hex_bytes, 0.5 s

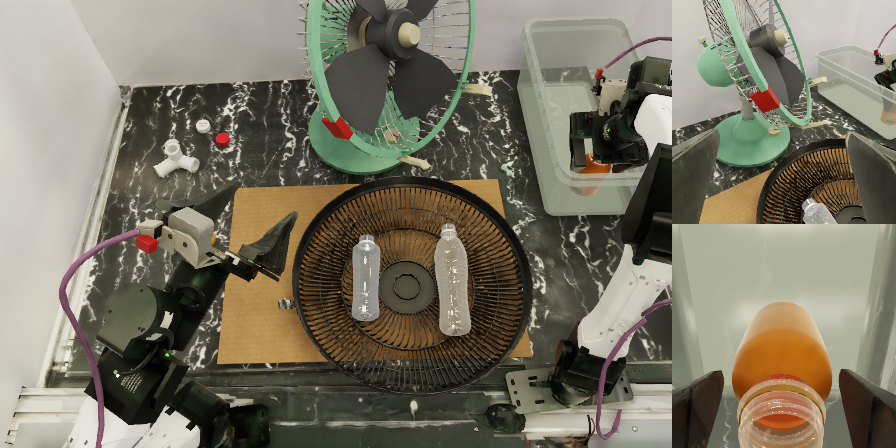R 463 863 618, 0 91 41, 100 0 1, 78. L -128 565 357, 50 -27 82, 85 0 -52, 87. Camera 942, -4 86 50, 100 5 0

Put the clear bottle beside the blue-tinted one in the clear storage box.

A3D7F02E17F78247FC160800800800800800800000
